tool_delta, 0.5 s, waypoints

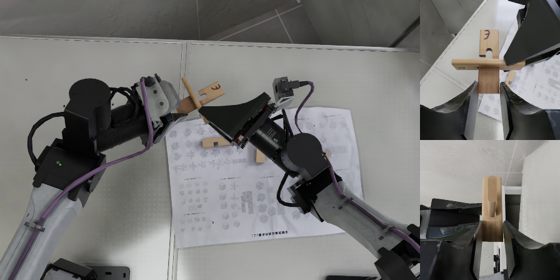R -3 815 189, -76 0 65, 0 100 1, 27. L -57 801 193, 81 39 44, 47 0 -88, 27. Camera 1028, 0 99 17, 100 0 0

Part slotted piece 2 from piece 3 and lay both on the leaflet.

R516501494503499500473 L500499500500500500473
